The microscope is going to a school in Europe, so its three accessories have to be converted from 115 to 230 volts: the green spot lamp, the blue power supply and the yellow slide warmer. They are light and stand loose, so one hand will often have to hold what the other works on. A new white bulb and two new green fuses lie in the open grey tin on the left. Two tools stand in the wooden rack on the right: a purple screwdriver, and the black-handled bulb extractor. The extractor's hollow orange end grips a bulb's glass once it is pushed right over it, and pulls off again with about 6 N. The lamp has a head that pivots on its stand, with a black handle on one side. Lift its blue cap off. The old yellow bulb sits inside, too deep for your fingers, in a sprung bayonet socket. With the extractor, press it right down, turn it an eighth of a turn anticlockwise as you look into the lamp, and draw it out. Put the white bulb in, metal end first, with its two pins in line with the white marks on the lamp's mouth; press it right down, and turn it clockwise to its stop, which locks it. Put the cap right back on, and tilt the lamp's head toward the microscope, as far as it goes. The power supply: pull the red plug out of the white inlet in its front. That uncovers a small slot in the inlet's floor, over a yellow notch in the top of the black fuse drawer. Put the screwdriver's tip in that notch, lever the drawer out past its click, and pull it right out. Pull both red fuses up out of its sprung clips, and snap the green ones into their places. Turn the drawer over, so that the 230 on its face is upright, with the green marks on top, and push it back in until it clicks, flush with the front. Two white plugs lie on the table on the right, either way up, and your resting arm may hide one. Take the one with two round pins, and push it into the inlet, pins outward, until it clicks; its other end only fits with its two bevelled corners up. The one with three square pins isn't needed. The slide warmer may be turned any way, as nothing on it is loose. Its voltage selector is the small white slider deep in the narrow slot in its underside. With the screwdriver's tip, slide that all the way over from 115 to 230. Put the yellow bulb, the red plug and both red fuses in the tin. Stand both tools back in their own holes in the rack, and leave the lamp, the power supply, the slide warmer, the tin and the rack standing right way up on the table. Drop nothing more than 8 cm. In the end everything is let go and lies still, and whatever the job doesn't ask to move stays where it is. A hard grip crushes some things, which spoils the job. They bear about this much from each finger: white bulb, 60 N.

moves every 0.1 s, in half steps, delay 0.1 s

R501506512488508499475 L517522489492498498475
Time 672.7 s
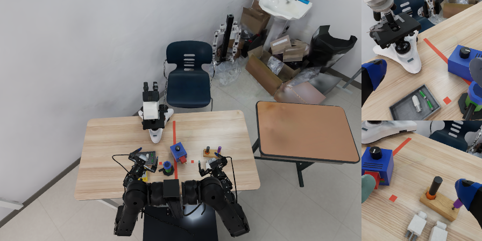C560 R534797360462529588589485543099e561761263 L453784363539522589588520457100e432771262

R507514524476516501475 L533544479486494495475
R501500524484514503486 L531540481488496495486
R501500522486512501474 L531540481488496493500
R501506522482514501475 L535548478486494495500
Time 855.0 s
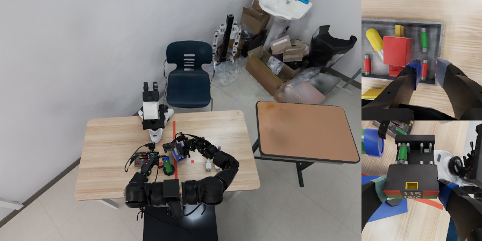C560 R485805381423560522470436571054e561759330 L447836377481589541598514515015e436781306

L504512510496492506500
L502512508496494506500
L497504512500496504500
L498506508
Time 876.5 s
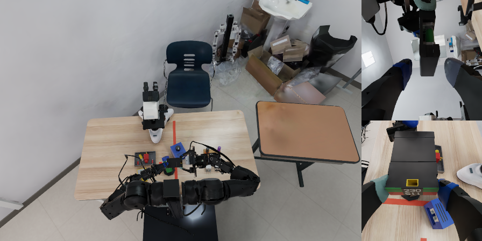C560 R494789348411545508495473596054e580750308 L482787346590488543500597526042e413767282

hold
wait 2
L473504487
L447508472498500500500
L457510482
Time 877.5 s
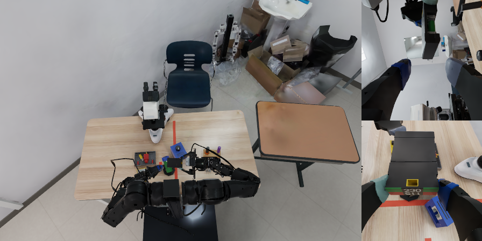C560 R495796348412542521512476596054e580750305 L473791344588495547499599512042e417768274

R520564499490536504490 L513508531466486493515
R518566501490536504490 L513510531466488495515
R516564499490536504490 L513510531466488495507
R516564499490536504490 L513510531468488497500
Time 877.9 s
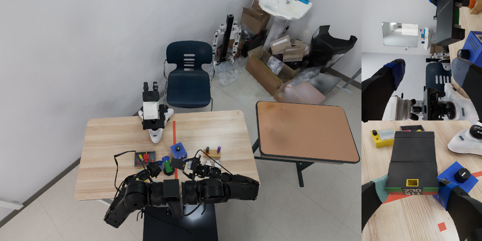C560 R499807349419541541537482591054e579754301 L475794350583506555503599486056e419770274

R518564501490536506490 L513510531468488497500
R518562503492536506490 L513510531466488495500
R518562503492538504490 L515510531466488495500
R516564499492536504490 L515510531466488497500
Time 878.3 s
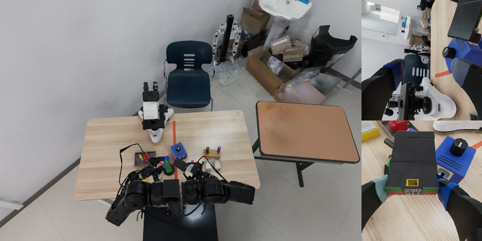C560 R502818350430540559560488579054e575761297 L477798356578519559507592461056e421772276

R516564499492536504490 L515510531468488497500
R518566501490536504490 L513510531468488497500
R518564499490536504490 L511512530466486497500
R520562503492538504490 L509512534468486497500
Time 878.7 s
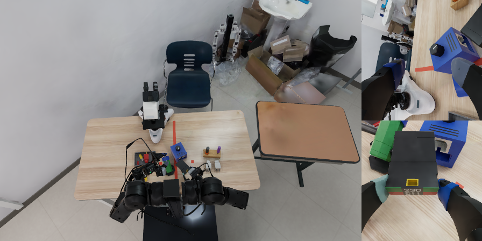C560 R505830349445542572578496562054e568768292 L479802361573533560514579440056e424776280

R518562501492536504490e447538468 L511510532468488495500
R518564501492536504490 L511510532466488495500
R509540512494522502490 L511512532466488497500
R497516524498508498490 L509512532468486497500e514512545
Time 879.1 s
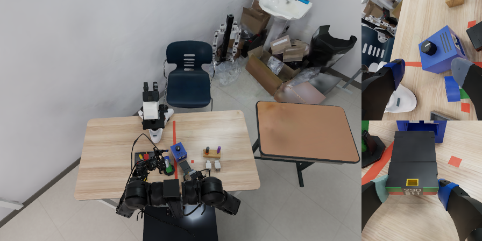C560 R507841349460545580590502544054e559775288 L482804367570546556521561424056e429779286

R493500534 L511512532466486497500e492500554
R491498530 L509516528466490501500
R497502516 L509516530468490501500
R500502508 L509516530466490499500
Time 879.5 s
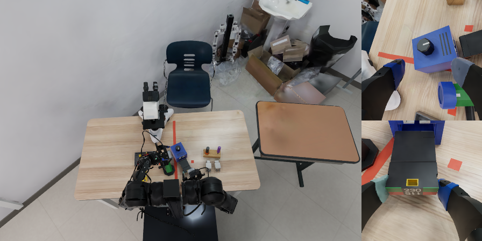C560 R506841354461544581590501543054e557776290 L483807373566557550531540414056e430780296

R502502504 L511516530466490499500e503492560
L511516530466488499500
L511516530466488499500
L513514531466488497500e515488559
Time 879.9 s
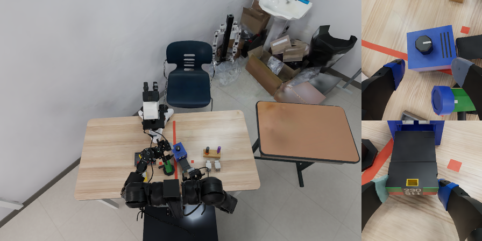C560 R506841354461544581590501543054e557776290 L486811378564567539539515409056e432779307

L505508522480494499500e496484542
L503514514490496504500
L504520510490496502500
L508520508488496499500e497486526
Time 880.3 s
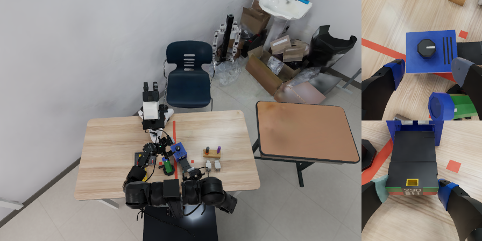C560 R506841355461544581590500543054e557776290 L487814381562571533543505410056e433777314

L508512508490498500500e489482528
L502510508494500502500
L500512508
L504512506
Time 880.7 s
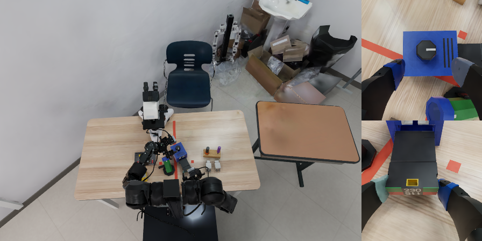C560 R506841355461544581590500543054e557777290 L489816383563572530544500410056e433775318

L508512506e489486516
L506506504e487486513
L496502504
L494500504
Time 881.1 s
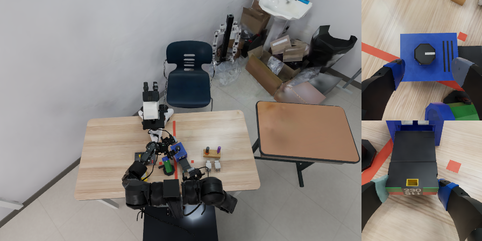C560 R506841355461544581590500543054e557777290 L490818383563572529543499410056e432774319

L496500504
L496500504
L498498504
hold
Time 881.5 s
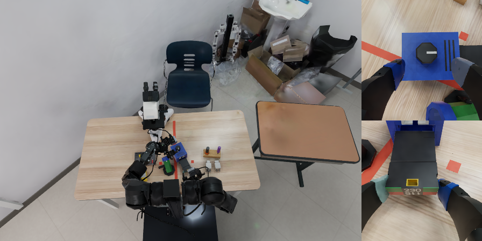C560 R506841355461544581590500543054e557777290 L490818383563572530543500410056e433774320

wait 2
L504512504502498500500
L510522506
L510522502
L512516501
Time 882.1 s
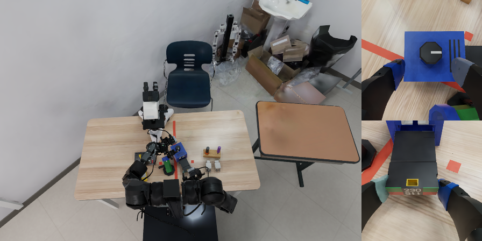C560 R506841355461544581590500543054e557777290 L491821384563572531544500410056e433774320

L510514504e499488516
L510516502500500502500e497488518
L506514502
L504514504
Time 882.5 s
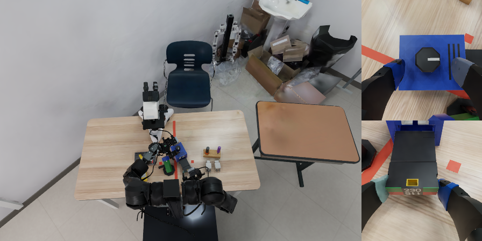C560 R506841355461544581590500543054e557777290 L492824385562572531544500410056e434773322

L506508502
L508504500
L506504502
L506504500500502502460e498492510
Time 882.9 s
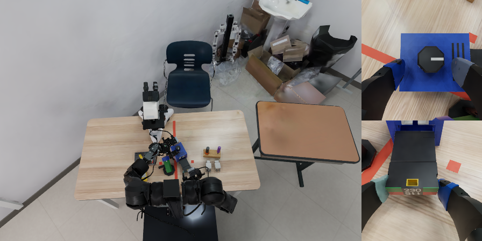C560 R506841355461544581590500543054e557777290 L493825385562572531545500411056e435772323

L506502498500502502460e496492508
L502500500502502500460
L498500502500500500471
L498500502500500500471
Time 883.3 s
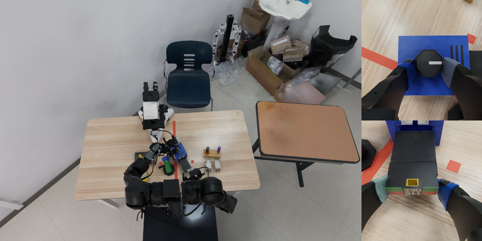C560 R506841355461544581590500543054e557777290 L494825385562572530544500410030e435772324

L498500502500500502471
hold
hold
hold
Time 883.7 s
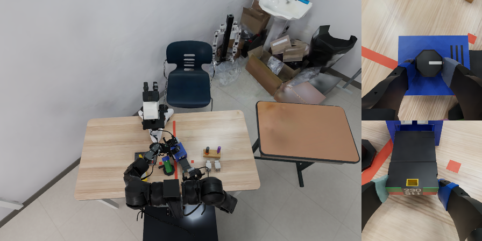C560 R506841355461544581590500543054e557777290 L494825385562572530544500410030e435772324

hold
R496500500500498500490
R494500502500496500490
R492500506
R492500510
R492500510
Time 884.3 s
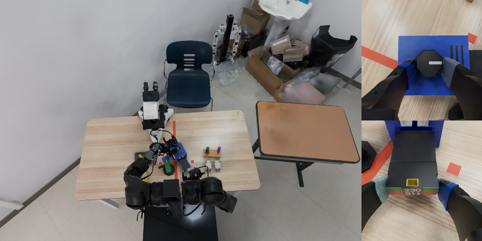C560 R505841356461544581590500544054e556777291 L493825385562572530544500410030e435772324

R492500510
R493500512
R494500510
R494500510
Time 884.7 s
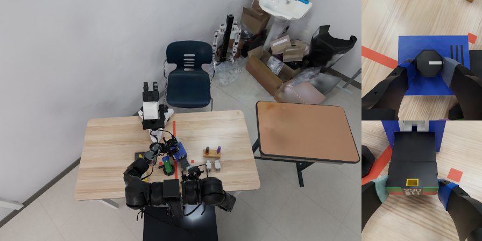C560 R504841359461544581590500544054e555777292 L493825385562572530544500410030e435772324

R491500512
R491500512
R493498512
R493498512
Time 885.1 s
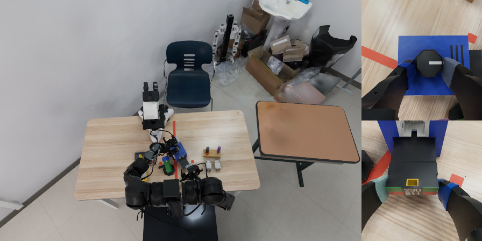C560 R503841361461544581590500544054e554778294 L493825385562572530544500410030e435772324

R493500512
R493500512
R493498512
R493498512
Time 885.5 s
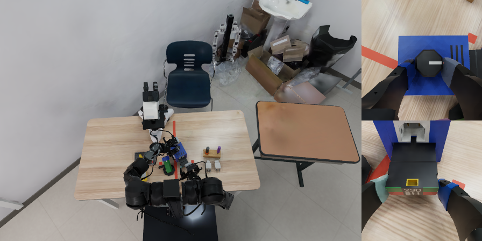C560 R502841363461544580590500544054e553779295 L493825385562572530544500410030e435772324

R493498512
R491498514
R493498512
R493498512
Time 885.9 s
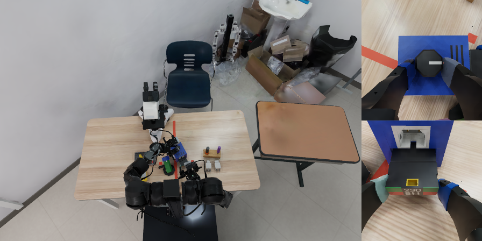C560 R501841366461544580590500544054e552779297 L493825385562572530544500410030e435772324

R493498514
R493498512
R493498514
R491498514
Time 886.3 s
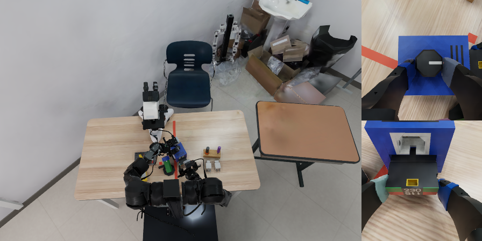C560 R499841368460544580590500544054e551780298 L493825385562572530544500410030e435772324

R493498514
R493498512
R493498514
R493498512
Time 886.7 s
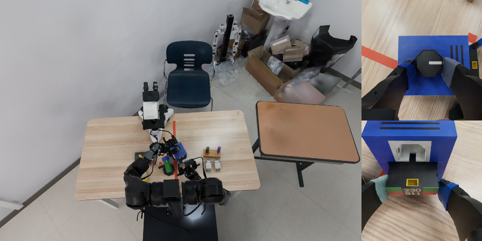C560 R498841370460544580590500544054e550780300 L493825385562572531544500410030e435772324

R496498508
R498498504
hold
hold
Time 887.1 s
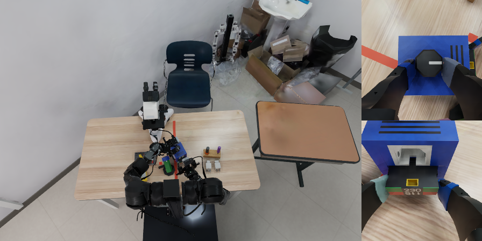C560 R498841371460544580590500544054e549780300 L493825385562572531544501410030e435772324

R498498502500500500517
R500498502500500500517
R500498502500500500514
R500502496
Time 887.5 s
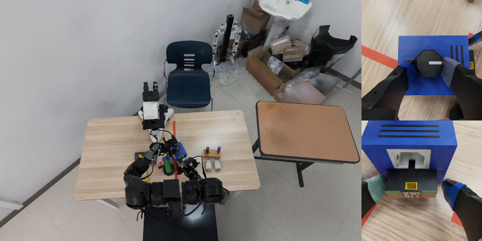C560 R498840372460544581590500544069e549780301 L493825385562572531544501410030e435772324

R502502496
hold
hold
R505500486
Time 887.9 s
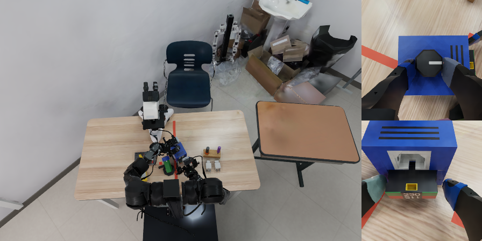C560 R498840372460544581590500544069e550780300 L493825385562572531544501410030e435772324

R513500475502500500500
R517502467
R518504465502502498500
R511502476
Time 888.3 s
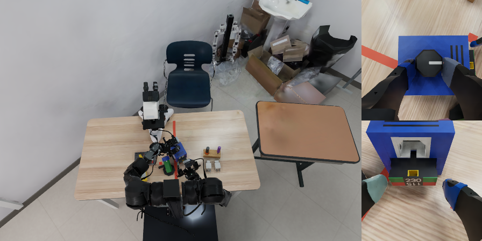C560 R500840367461543582590500543069e551779298 L493825385562572531544501410030e435771324

R507502486
R504500496500500500460 Le492492506
R502498500500500500460 Le492492506
R502500498500498500466
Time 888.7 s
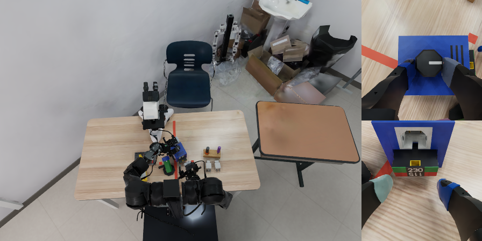C560 R500840365461543582590500543037e552779296 L493825385562573531544501410030e434771325

R502500498500498498485
R504502498500500498495
hold
hold
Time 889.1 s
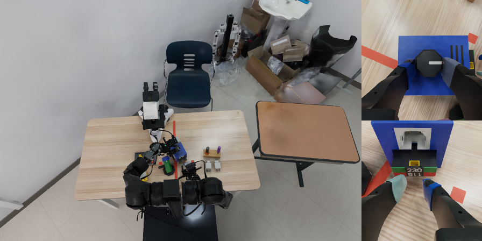C560 R501840365461543582590500543022e552779296 L493825385562573531544501410030e434771325

hold
R491500516
R487502527
R485500533
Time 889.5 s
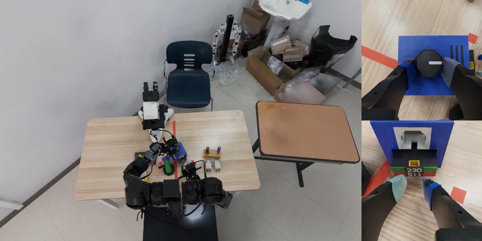C560 R500840367461543582590499543022e551779297 L493825385562573531544501410030e434771325

R491500524
R493498520 L504502492498502498490
R491496518502500502500 L509504488
R491494518 L511504486496504498490
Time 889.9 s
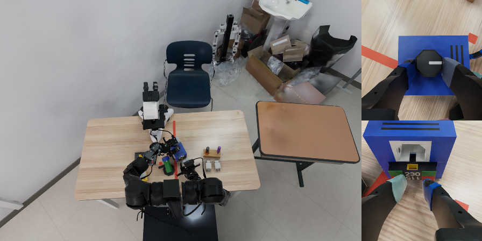C560 R498840370461543582590499543022e549780299 L493825385562572531544501410030e434770325

R493496514 L509504486e494492506
R493494514 L511504484496504498490e494492506
R491492514504500502500 L511504484496506498490
R491490514 L513504483496506496490
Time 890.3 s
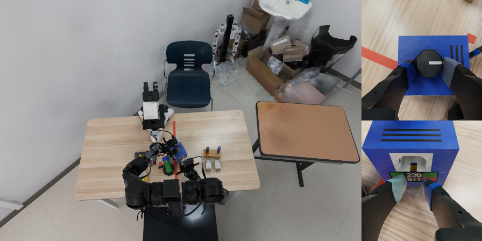C560 R497840372461542582590499544022e548780300 L494825385562572530544500410030e433769326

R491490514 L513504483496506496490
R491490512 L513504483496506498490
R493490512 L513504483496506498490
R493490512 L513504483496506498490
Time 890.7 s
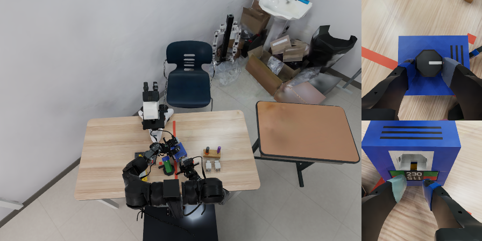C560 R497841372461543581590499544022e548780301 L494825385562572530544500410030e433769326

R493490512 L513504483496506498490
R491488512 L513504483496506496490
R493488512 L511504482496504498490
R493488512 L511504482496504498490
R491488512 L513502485496504496490
R493488512 L513504483496506496490
R493490512 L511504482496506498490
R511490486502502502500 L498502498498500500490
R528492461498504500500 L485500511502496504490
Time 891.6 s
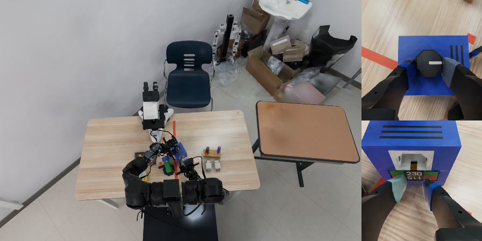C560 R497840371461542582590500544022e549780300 L494825385562572530544500410030e433769326

R526496465 L485500513502496504490
R545500474494506498500 L487498511
R563490485496510500500 L490500508
R573488485498512498500 L492500508
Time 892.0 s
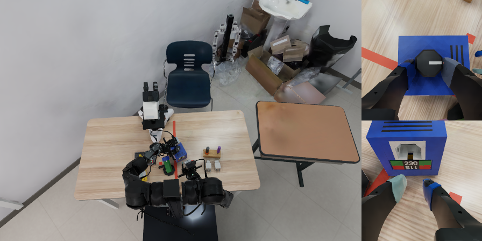C560 R505837367464543583592501540022e555778295 L494825384563572530543500410030e433769326

R573492481496514498525 L492500508
R571488483496514500525 L492500508
R575488485496512498514 L492500508
R575488485496512498500 L494500506
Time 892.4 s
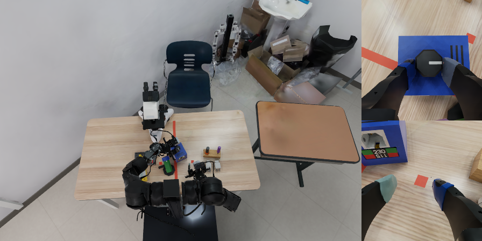C560 R519835364472546584595501532047e562773291 L494825385562572530543500410030e433769326

R575488483496514500500 L494500506
R573488483496514500500 L494500506
R573490483496512498500 L494500504
R573488483496512498500e523470475 L496500504
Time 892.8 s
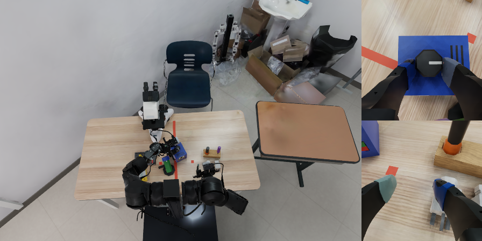C560 R533833361480548586598501522047e569767287 L493825385562572530544500410030e433769326

R575490483496512498500e521470475 L496500504
R575492481494514500500
R571496483494512498500
R557496486496508498500
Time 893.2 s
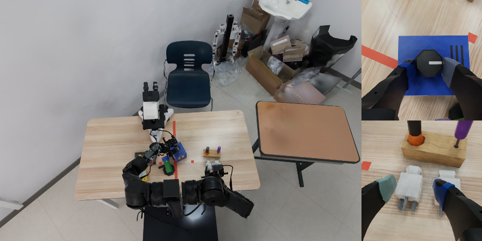C560 R548831358488550586599501513047e572762284 L493825385562572531544500410030e433769326

R547498488498508498500
R538506492498506498500
R532512495498506498500
R530514499498506498500
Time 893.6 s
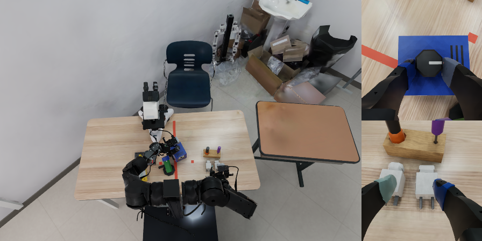C560 R554831357492551586600501509047e574759283 L493825385562572531544500410030e433769326

R524512499
R518510501
R512512501
R506514502
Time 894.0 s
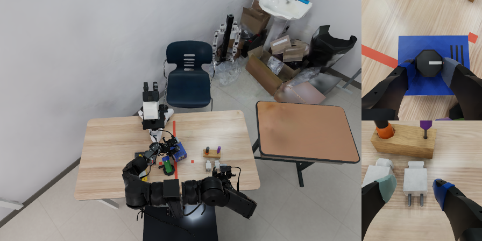C560 R558833358493551586600501507047e574760283 L493825385562572531544500410030e433769326

R500516502
R500514500
R500510498
R502506496
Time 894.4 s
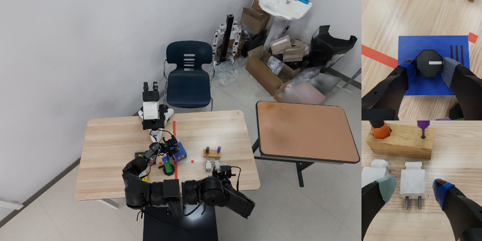C560 R558835359494551586600501506047e573762284 L493825385562572531544500410030e433769326

R502504496
R500504496
R502504496
R500504496
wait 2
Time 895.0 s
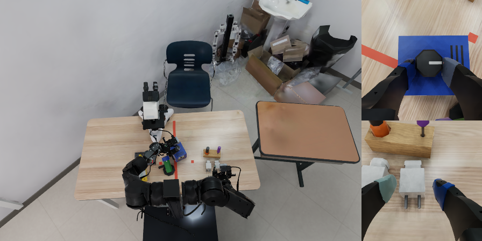C560 R558835358494551586600501507047e572762284 L493825385562572531544500410030e433769326

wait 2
R500514504500498498500
R498526506
R498524508
R498520508
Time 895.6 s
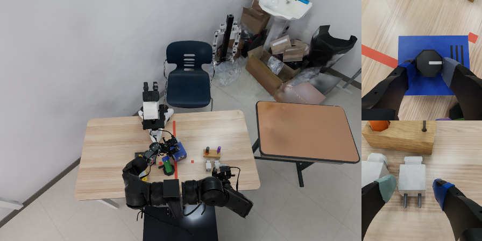C560 R557839359494551586600500508047e570765285 L493825385562572531544500410030e433769326

R500516508502498498500
R498516506
R500514506
R498514506
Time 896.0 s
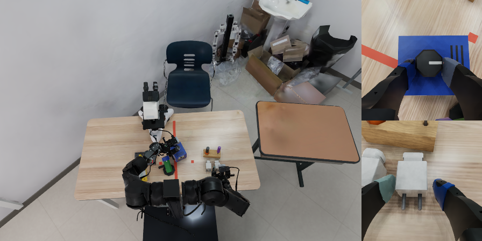C560 R557842360493551586600499509047e568768287 L493825385562572531544500410030e433769326

R500512504
R500508504
R500506504
R500502504500498500460
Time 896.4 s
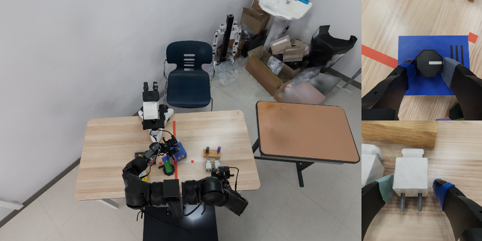C560 R557844361493551586600499508047e567769287 L493825385562572531544500410030e433769326

R498502502500498500460
R500500502500500500465
R500500502500500500465
R500500502500500500465
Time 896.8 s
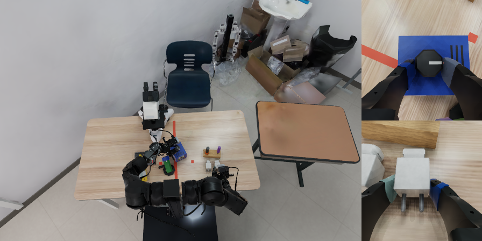C560 R557844361493551586600499509036e567768287 L493825385562572531544500410030e433769326

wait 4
R504468500 L500500500500500500523
R508440498500502500490 L500500500500500500523
R506446500 L502498498500500498518
R486444501510494492490 L501466484498502494500
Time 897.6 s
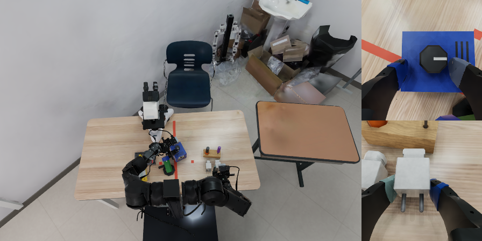C560 R558837360493551586600498509036e571764286 L491826386560574532545502411051e431769325

R470438499517488487490 L487438473498502494500
R462448496519482487490 L482430465507508488500
R466466497519484487490 L488440449511516482500
R466480493517486487490 L489448441509518480500
